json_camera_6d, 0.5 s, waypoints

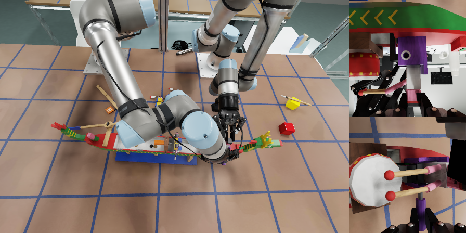R 187 167 567, 44 46 77, 90 -18 -40, 13. L 207 85 554, -7 97 -25, 100 8 4, 18. Camera 706, 6 -50 -86
{"right": {"position": [0.187, 0.167, 0.567], "rotation": [0.045, -0.871, 0.490, 0.897, -0.180, -0.403], "gripper": 0.013}, "left": {"position": [0.207, 0.085, 0.554], "rotation": [-0.060, 0.243, 0.968, 0.996, 0.079, 0.042], "gripper": 0.018}}

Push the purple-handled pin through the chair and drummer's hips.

{"right": {"position": [0.187, 0.161, 0.570], "rotation": [0.045, -0.871, 0.490, 0.900, -0.177, -0.399], "gripper": 0.000}, "left": {"position": [0.207, 0.085, 0.554], "rotation": [-0.060, 0.243, 0.968, 0.996, 0.079, 0.042], "gripper": 0.000}}
